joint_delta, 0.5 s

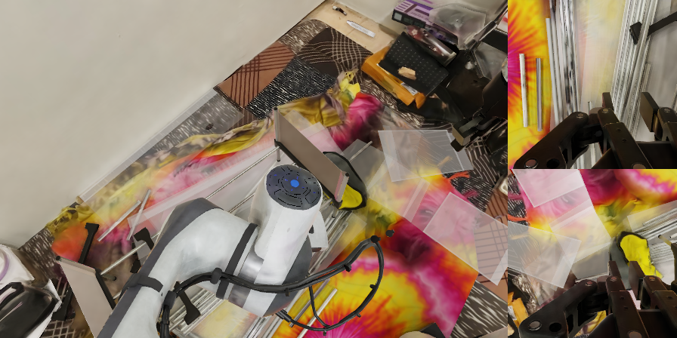R joints 14 -38 -30 -134 -18 100 -8, 346 -467 381, -1 -1 -100, 1 100 -1, 16. L joints -21 2 -27 -128 6 122 15, 345 -51 198, -4 14 -99, 92 39 1, 32. Camera 242 11 890, 40 -20 -90, -44 -90 0

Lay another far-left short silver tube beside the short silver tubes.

R500500500500500500500501 L539511539524513473586501
